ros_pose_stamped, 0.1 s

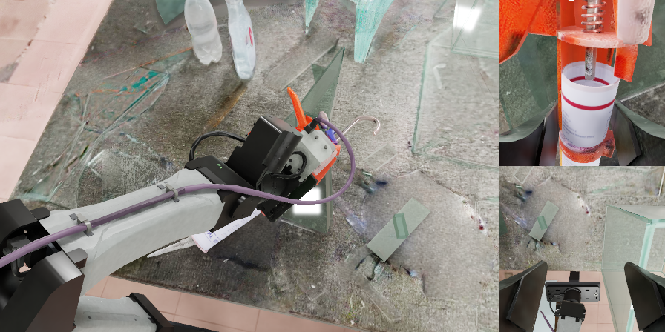R 277 -278 318, 48 -1 -87, -2 -100 0, 87. L 291 84 60, 54 -22 -81, -63 -74 -22, 51. Camera 0 3 709, 44 18 -88, 20 -97 -10
right_pose: {position: {x: 0.2771, y: -0.2778, z: 0.3178}, orientation: {x: 0.968, y: -0.009, z: 0.250, w: 0.001}}
right_gripper: {position: 0.0870}
left_pose: {position: {x: 0.2906, y: 0.0838, z: 0.0602}, orientation: {x: 0.881, y: -0.359, z: 0.309, w: 0.001}}
left_gripper: {position: 0.0514}

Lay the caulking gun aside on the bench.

left_pose: {position: {x: 0.2911, y: 0.0835, z: 0.0878}, orientation: {x: 0.876, y: -0.370, z: 0.310, w: 0.002}}
left_gripper: {position: 0.0197}
